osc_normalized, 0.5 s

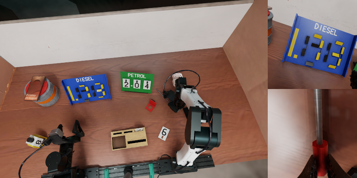R 313 -319 24, -1 -4 -100, 52 -85 3, 13. L 240 269 173, 99 3 -10, 6 -94 32, 95. Camera 49 -50 878, 45 -3 -89, -10 -99 -2

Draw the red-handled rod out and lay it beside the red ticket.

[-0.003, 0.001, -0.002, 0.001, 0.005, 0.000, 1.00, 0.000, 0.000, 0.000, 0.000, 0.000, 0.000, -0.99]
